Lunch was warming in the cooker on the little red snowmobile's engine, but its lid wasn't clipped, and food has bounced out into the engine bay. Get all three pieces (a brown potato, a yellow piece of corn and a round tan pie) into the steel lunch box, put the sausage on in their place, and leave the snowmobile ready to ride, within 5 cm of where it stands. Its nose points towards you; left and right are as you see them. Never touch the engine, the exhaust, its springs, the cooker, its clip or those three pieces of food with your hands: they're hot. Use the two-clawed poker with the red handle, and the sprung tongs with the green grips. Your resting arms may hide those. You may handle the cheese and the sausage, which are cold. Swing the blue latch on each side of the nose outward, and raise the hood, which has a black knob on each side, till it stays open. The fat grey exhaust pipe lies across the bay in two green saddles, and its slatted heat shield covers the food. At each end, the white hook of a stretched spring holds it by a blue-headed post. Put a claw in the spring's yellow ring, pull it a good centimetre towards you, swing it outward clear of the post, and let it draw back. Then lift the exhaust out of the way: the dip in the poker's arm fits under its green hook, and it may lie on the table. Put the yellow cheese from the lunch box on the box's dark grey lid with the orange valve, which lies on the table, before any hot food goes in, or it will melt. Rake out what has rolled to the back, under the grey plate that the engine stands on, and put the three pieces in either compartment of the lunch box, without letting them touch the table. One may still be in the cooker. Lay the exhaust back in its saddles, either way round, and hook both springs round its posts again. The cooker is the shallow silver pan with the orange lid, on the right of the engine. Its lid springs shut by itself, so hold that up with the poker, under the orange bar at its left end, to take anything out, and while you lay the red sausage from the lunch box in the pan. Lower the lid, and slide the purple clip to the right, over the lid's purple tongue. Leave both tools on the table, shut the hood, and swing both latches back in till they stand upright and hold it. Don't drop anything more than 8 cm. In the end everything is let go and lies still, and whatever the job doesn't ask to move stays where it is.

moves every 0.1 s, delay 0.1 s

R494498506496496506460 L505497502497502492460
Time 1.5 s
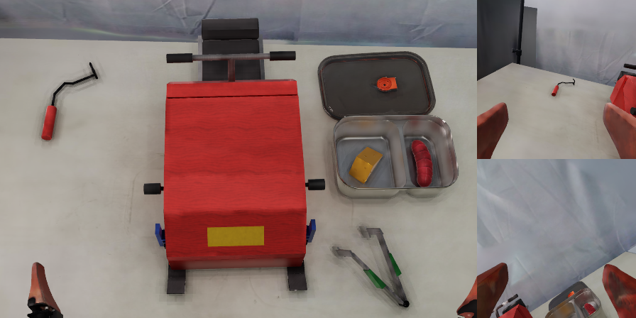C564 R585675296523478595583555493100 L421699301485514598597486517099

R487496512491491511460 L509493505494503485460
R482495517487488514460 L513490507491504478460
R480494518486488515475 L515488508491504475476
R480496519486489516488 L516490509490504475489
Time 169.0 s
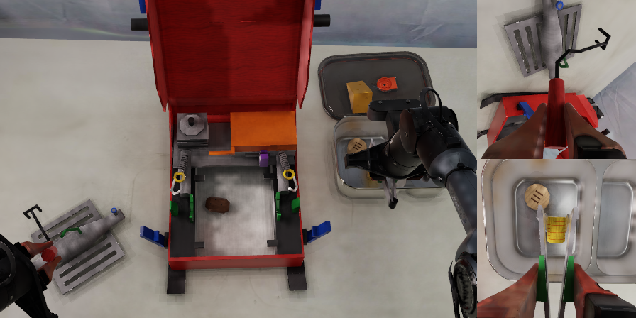C564 R562732354501598518600499500032 L431715314527573563448456573018

R500505498499500500510
R500505498
R501505499
R500505498
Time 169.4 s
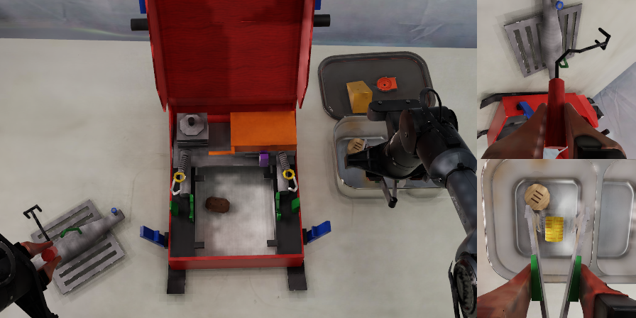C564 R562732354500598518600499500043 L431715314527573563448456573018

R500505498
R501483499500500500500
R503461500501499499500
R492450494505494500500
R482447488508490501500
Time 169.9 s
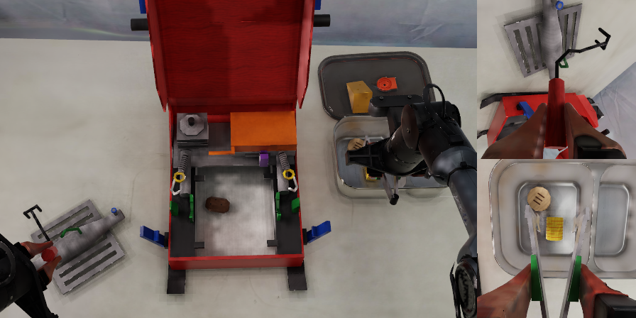C564 R562727354500598518600500501043 L431715314527573563448456573018

R472459489508482501500
R465470491506477501500
R462480490504475500500
R462482491504474500500
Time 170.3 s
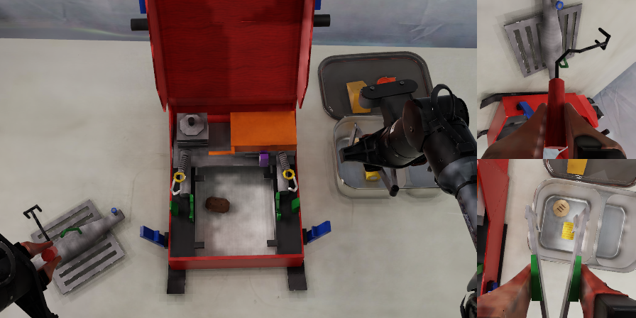C564 R555713352496596527598499518043 L431715314527573563448456573018

R462482491504474500500
R463482492504474501500
R463484491504474501500
R462486491504474501500
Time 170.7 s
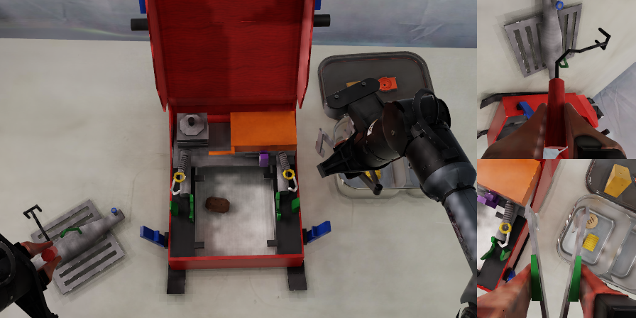C564 R543708349487595528589498545043 L431715314527573563448456573018

R462491491504474500500
R462496492503474500500
R462498493504474500500
R461499495505474501500
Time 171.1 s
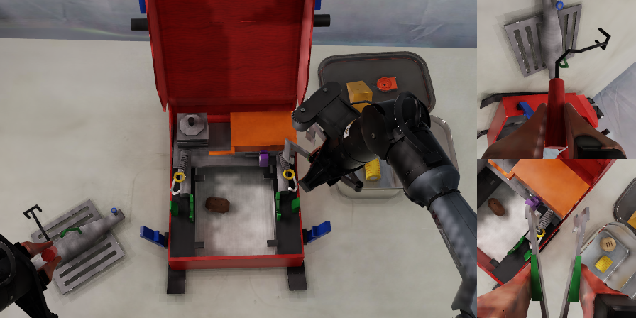C564 R532706346479594528573496568043 L431715314527573563448456573018

R461503495505475501500
R461504495505475501500
R461505495505475501500
R461506495504474501500
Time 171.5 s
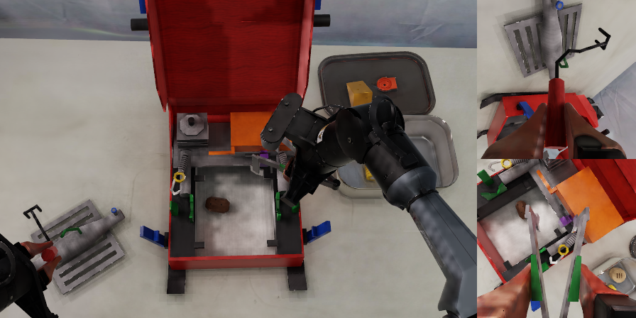C564 R521707344472593525552493585043 L431715314527573563448456573018

R460509494505474500500
R460512494505474500500
R464521494505478495500
R470525496505482493500
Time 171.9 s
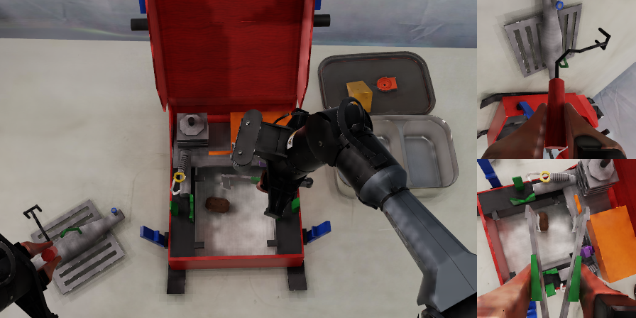C564 R509710341466592520526489596043 L431715314527573563448456573018

R480522499505489493500
R490521500504495493500
R496520501503499494500
R499520500501501494500
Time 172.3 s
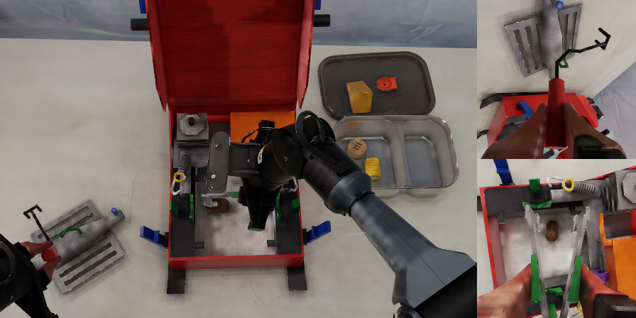C564 R503717340470593519513484598043 L431715314527573563448456573018

R500520498500501494500
R500519498500501495500
R499516498500501495500
R499515499500501496500
